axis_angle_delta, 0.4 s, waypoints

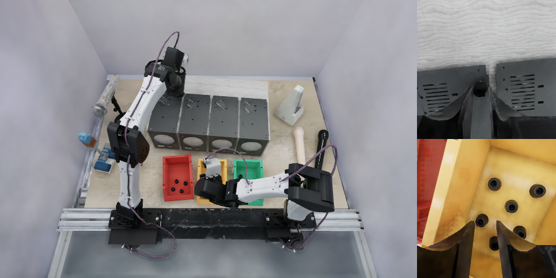R 128 20 32, 59 32 -74, 31 -94 -15, 30. L 481 145 210, 56 -9 -83, -17 -98 -1, 17. Camera -143 22 970, 47 -1 -88, 0 -100 1

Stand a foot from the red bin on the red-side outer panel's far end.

right position: -0.1 0.3 -0.7; rotation: 0.96 -0.19 -0.21 1.3; gripper: 2.9
left position: 0.4 0.0 -0.7; rotation: -0.59 -0.81 -0.01 1.4; gripper: 1.1
